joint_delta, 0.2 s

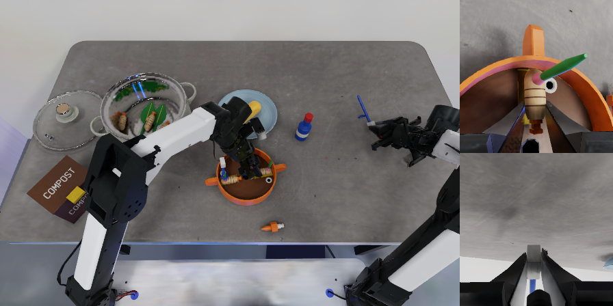R joints -29 111 67 -8 -41 135, 446 -430 59, 69 33 -64, -47 88 -4, 11. L joints -39 129 104 -51 34 30, 309 -76 51, -24 -56 -79, -90 -17 39, 18. Camera -3 3 739, 47 0 -88, -2 -100 0

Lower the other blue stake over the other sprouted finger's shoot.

R522452468490528423489 L500500500500500500482
